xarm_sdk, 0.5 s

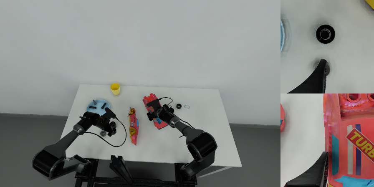R 350 -122 120, 54 8 -84, 43 -88 19, 93. L 217 177 131, 17 -21 -96, -66 -75 5, 91. Camera -134 -39 1023, 57 3 -82, 5 -100 -1
right.set_servo_cartesian([349.6, -122.5, 120.0, 167.0, -30.8, 33.0])
right.set_gripper_position(790)
left.set_servo_cartesian([217.3, 176.8, 131.0, 177.2, -15.4, -40.9])
left.set_gripper_position(779)

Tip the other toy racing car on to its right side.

right.set_servo_cartesian([337.7, -133.0, 156.4, 148.9, -37.3, 63.6])
right.set_gripper_position(691)
left.set_servo_cartesian([200.2, 134.2, 164.3, 175.1, -18.8, -42.2])
left.set_gripper_position(781)
